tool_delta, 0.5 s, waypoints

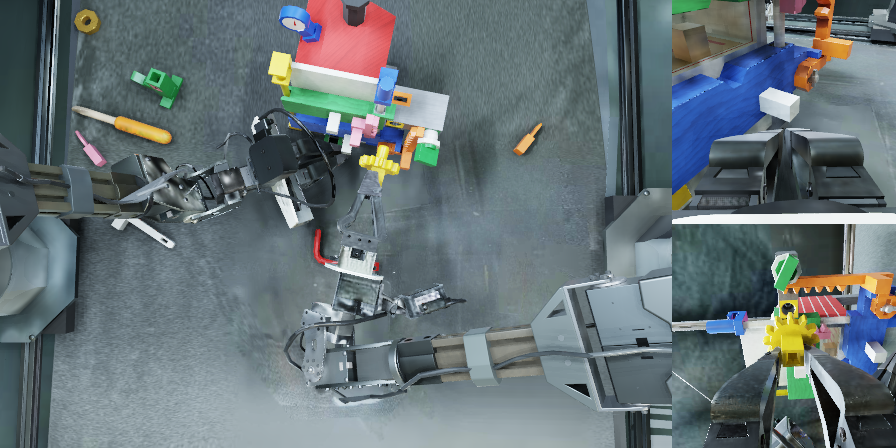R 36 559 91, 25 -1 97, -2 100 2, 15. L 0 680 154, 90 29 34, 35 1 -94, 0. Camera 719, -1 100 8, 100 1 0

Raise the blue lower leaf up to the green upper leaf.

R500501499500500500485 L501500504501505500500
